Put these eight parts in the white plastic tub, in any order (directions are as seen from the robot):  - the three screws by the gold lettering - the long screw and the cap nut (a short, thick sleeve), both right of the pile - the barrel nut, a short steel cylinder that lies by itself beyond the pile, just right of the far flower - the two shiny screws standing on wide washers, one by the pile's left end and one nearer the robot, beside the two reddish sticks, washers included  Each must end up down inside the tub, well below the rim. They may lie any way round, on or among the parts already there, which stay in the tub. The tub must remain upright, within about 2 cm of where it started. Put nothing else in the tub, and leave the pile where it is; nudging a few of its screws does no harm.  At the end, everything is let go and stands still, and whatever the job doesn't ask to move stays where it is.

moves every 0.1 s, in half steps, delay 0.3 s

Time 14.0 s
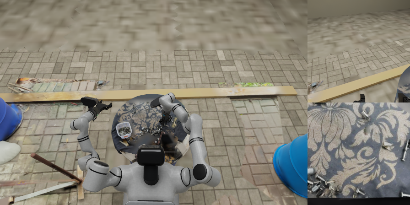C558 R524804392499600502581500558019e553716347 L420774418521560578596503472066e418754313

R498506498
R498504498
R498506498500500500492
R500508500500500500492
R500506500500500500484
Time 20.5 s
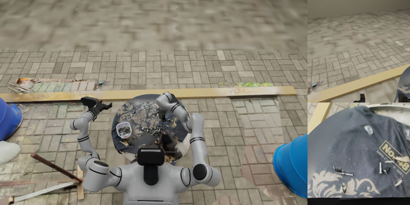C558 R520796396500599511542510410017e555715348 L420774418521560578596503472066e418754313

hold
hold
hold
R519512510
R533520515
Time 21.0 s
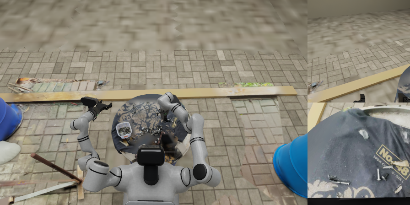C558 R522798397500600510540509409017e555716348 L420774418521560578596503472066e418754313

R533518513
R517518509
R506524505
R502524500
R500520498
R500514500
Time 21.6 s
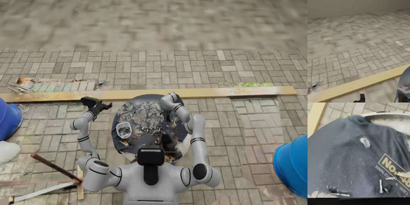C558 R527803400500599510540509409017e556717347 L420774418521560578596503472066e418754313

R500510500
R504504502
R506502502
R510500503
R512500505
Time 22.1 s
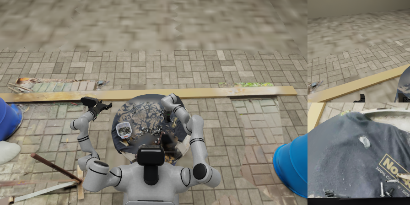C558 R527806400500600510540509409017e555719347 L420774418521560578596503472066e418754313

R508500505
R504500502
R500504502500500500493
R500508500500500500493
R498506500500500500486
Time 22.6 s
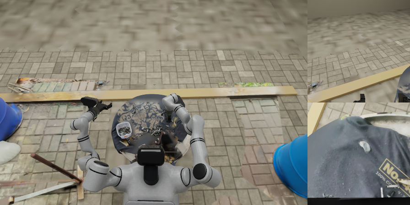C558 R530806401501600510540509409017e556718347 L420774418521560578596503472066e418754313

R498502498500500500490
R500500498500500500494
R500502498500500500494
R502502500500500500494
hold
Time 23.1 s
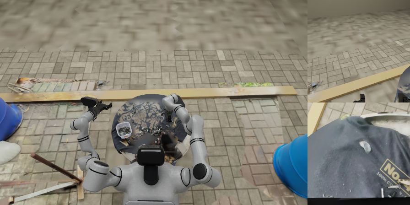C558 R529807401501599510540509409007e555718347 L420774418521560578596503472066e418754313

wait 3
R502482498
R500460498498502500494
R484438495498504502494e502472506
R463426493500504506494
R434418483503506510494
R416416475503508512494
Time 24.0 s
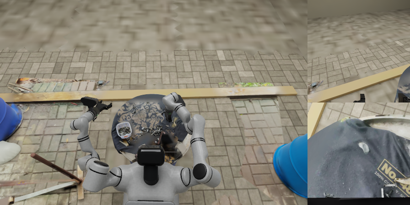C558 R529800400501600509538508408007e556716348 L420774418521560578596503472066e418754313

R393430469503508516494
R387446467503510516494
R378470460501510516494
R372484458499508518494
R372496456499508518494
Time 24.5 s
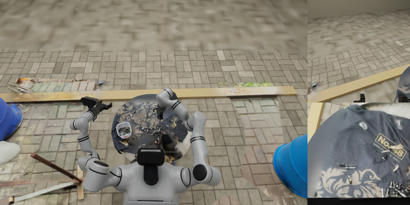C558 R507783394490599512527514405007e552711348 L420774418521560578596503472066e418754313

R372498456501510518494
R370500456501508516494
R370498456499508516494
R378508460499510518494
R384516461499510518494
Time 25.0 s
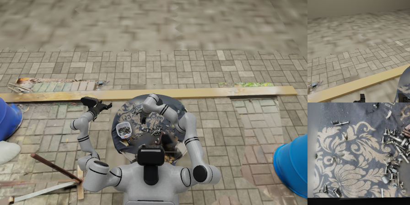C558 R476781384477596514514518403007e540712346 L420774418521560578596503472066e418754313

R414540473499508514494
R432554481499506514494
R463560493497506510494
R480554498497504506494
R490538499
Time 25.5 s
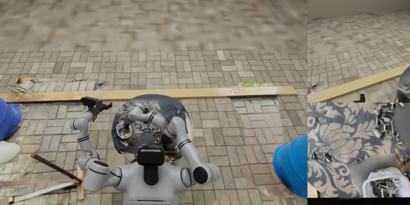C558 R451787378464592517503519402007e529715341 L420774418521560578596503472066e418754313

R494526497500502502494
R496510498500500502515
R500502498500500500515
R498496498500500500512
R498496498e502490504
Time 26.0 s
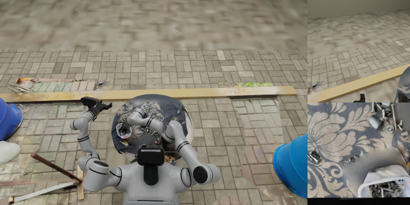C558 R449796378461591517500518402008e527720338 L420774418521560578596503472066e418754313

hold
R498496500
hold
hold
hold
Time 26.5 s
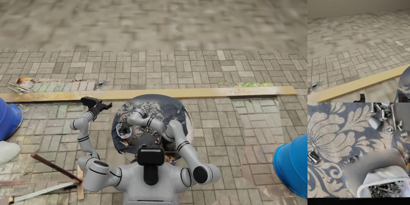C558 R449796378461591517500518402020e528720339 L420774418521560578596503472066e418754313

hold
R504482498
R506466498
R524446502498502498500
R538430503496504496500
R576440520496508494500
R607458533493510493500
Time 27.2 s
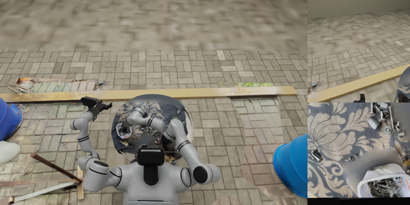C558 R450790377462591516500517401020e531718341 L420774418521560578596503472066e418754313

R628482544491512489500
R626492546491512489500
R626498544491514489500
R626498544491514489500
R626506544491514489500
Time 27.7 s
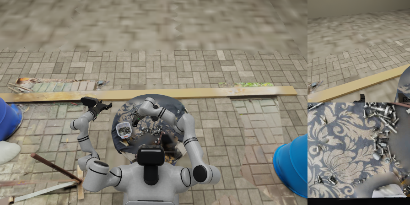C558 R475781384470595513494511401020e544713346 L420774418521560578596503472066e418754313

R624512542491514489500
R615530537491514489500
R605544534491514489500
R584554527491512491500
R566554523493512491500
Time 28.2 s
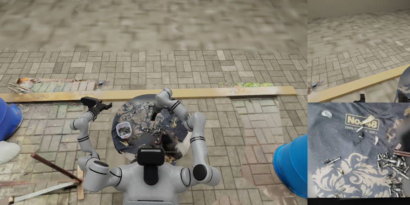C558 R506784394482598508484505401020e554711348 L420774418521560578596503472066e418754313

R547546514495508492500
R535536511498506494500
R523524508
R512516505
R504508502
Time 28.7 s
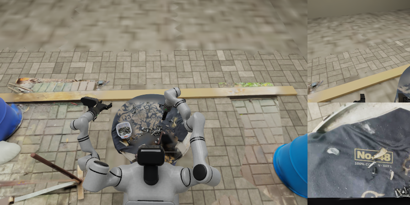C558 R523796400490599504475501403020e554712348 L420774418521560578596503472066e418754313

hold
hold
hold
hold
R516504495
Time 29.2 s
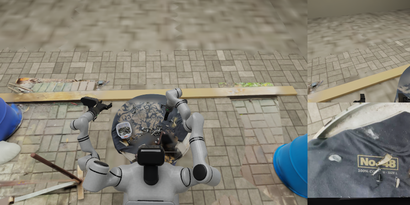C558 R525798401490599504475502403020e554713348 L420774418521560578596503472066e418754313

R531508489
R545514490498500496500
R540514493e528512496
R524510496
R514514497
R506516500
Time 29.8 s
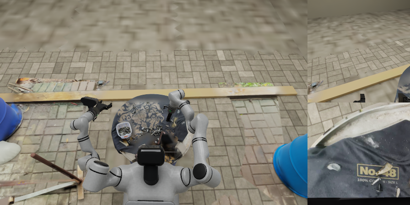C558 R531801399491600503476501403020e560716348 L420774418521560578596503472066e418754313

R502516500
R502510500
R500510500
R500512500
R498510500
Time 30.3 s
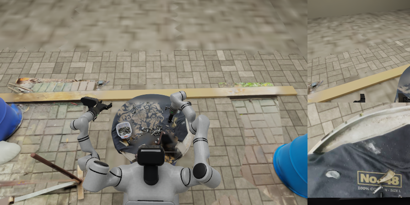C558 R533804398491600503475501403020e561718347 L420774418521560578596503472066e418754313

R500508500
R500506500500500500494
R498506500500500500494
R500504500500500500481
R500502500500500500485
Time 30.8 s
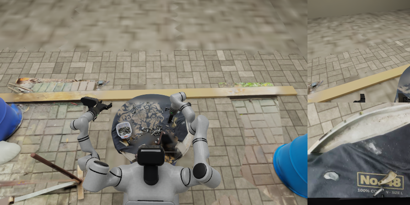C558 R533806399491600503475501403019e561719347 L420774418521560578596503472066e418754313

R500500500500500500488
R500500500500500500488
R500500500500500500488
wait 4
R500480500
R500462500
R484438497504490500490
R463424493506482502490
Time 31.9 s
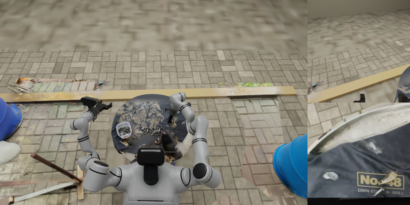C558 R533806398491600503475501403013e561718347 L420774418521560578596503472066e418754313

R434418483510470503490
R414416479514462501490
R391430471516452501490
R383446469516448501490
R375474464516446501490
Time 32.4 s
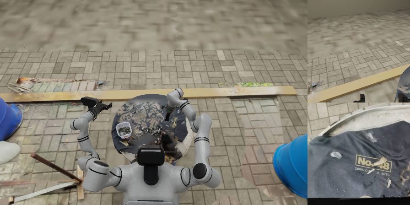C558 R521788395489599508494507400013e561713348 L420774418521560578596503472066e418754313

R371490462518448499490
R368498461518448499490
R368498461520446496490
R370500460520448494490e410502479
R368500459520448494490e405500470
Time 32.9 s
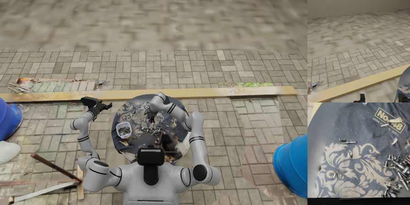C558 R490781387484597517539522410013e548710347 L420774418521560578596503472066e418754313

R374508460520448494490
R379514464522448494490
R410536477519456492490
R433554487517462493490
R466560499514472495490
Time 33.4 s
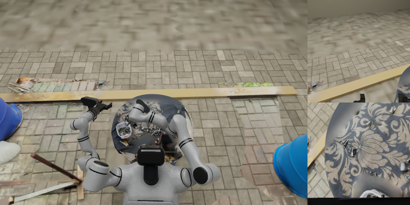C558 R459782379479594526575533443013e529711341 L420774418521560578596503472066e418754313

R480554500510478497490
R494540504506488498490
R496526502502494498490
R498510500502496498514e494490498
R498500498500500500509e498484502
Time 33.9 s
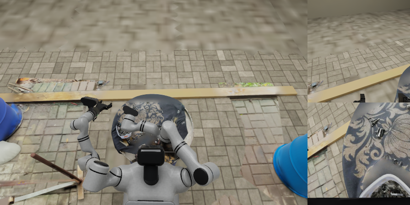C558 R450794378476592531587535466013e521714336 L420774418521560578596503472066e418754313

R496492500500500502507
R498494504
hold
hold
hold
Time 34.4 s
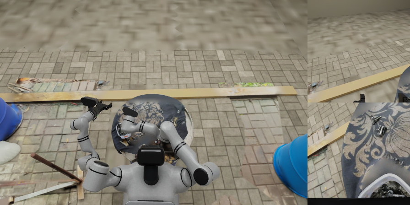C558 R449796378476592531588534467022e520714335 L420774418521560578596503472066e418754313

hold
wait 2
R502484498
R506466496
R522442494500496496500
R536428495500492494500
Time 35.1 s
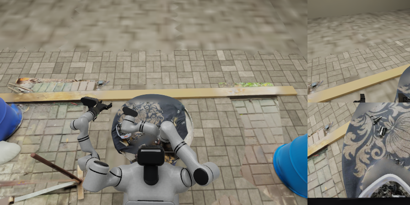C558 R450795378476592531588534467022e522713337 L420774418521560578596503472066e418754313

R577440508499484490500
R614462517497480488500
R639484527497480484494
R639494529497476484494
R637500527495476484500
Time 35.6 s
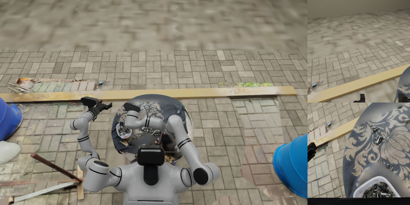C558 R463781377478594527594528479022e533707343 L420774418521560578596503472066e418754313

R639500527495476484500
R637500527495474486500
R636500525495476486500
R634506525493476487500
R632512523493474487500
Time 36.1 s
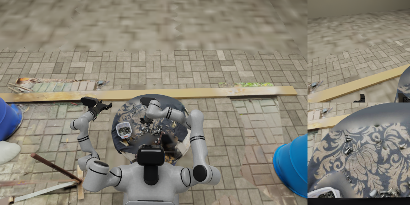C558 R497781383486597520599514504016e557706349 L420774418521560578596503472066e418754313

R622532520493476489500
R612548517491476489500e547530486
R591558513491478491500e527534490
R571558508493482493500
R551550506494486495500
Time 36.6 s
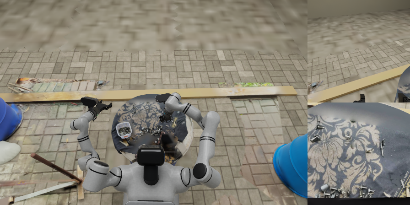C558 R528787389493599511595503530016e573707347 L420774418521560578596503472066e418754313

R543542505496488494500
R526528502498492496500
R518518501
R506508502
R502506498
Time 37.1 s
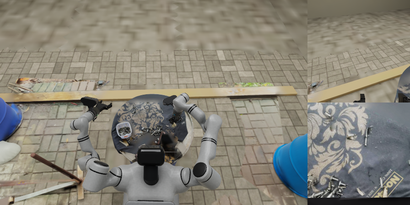C558 R542798391498600506591499542016e577713345 L420774418521560578596503472066e418754313

R498502498
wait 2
R490506519
R483510536498498500500
R480506526
R480510520
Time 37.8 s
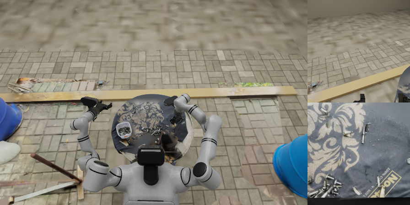C558 R542799392498600506591499542016e575713346 L420774418521560578596503472066e418754313

R484514521
R485512517
R489514509
R492516505
R494516502
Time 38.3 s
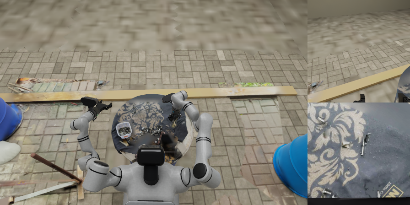C558 R539802399498600506590500543016e566714348 L420774418521560578596503472066e418754313

R496516502
R498516500
R498510498
R498506498
R500506500
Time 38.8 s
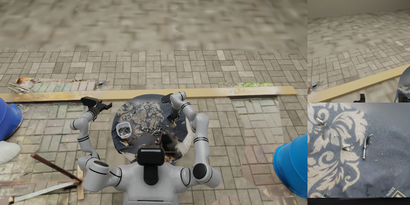C558 R538805400498600506590500543016e562715348 L420774418521560578596503472066e418754313

R500508500500498500493
R500508500500498500493
R500506500500500500486
R500504498500500500490
R500502498500500500494
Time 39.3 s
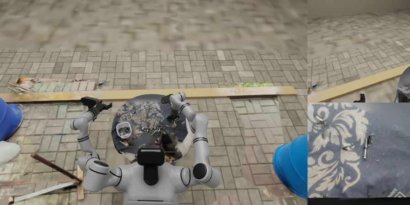C558 R538807400497600506590500543010e561716348 L420774418521560578596503472066e418754313

R500502498500500500494
R502502500500500500494
hold
hold
hold
